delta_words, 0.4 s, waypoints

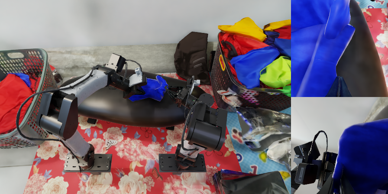R 101 664 473, -81 -5 58, 4 99 14, 9. L -14 700 475, 77 64 2, 4 -2 -100, 0. Camera 1046, 0 84 54, 100 0 0

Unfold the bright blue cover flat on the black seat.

R right 9 down 6 away 2 tipright 1 close 9
